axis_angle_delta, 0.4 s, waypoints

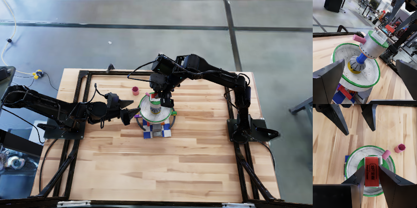R 74 3 289, -5 49 -87, 100 9 -1, 19. L 44 105 234, 42 -87 -24, -69 -49 53, 79. Camera -314 6 1024, 42 0 -91, 1 -100 1

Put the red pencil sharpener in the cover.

right position: 0.6 -0.2 -0.6; rotation: 0.61 -0.16 0.78 0.6; gripper: 0.0
left position: 0.0 0.0 0.0; rotation: -0.08 0.84 0.54 0.6; gripper: 8.0
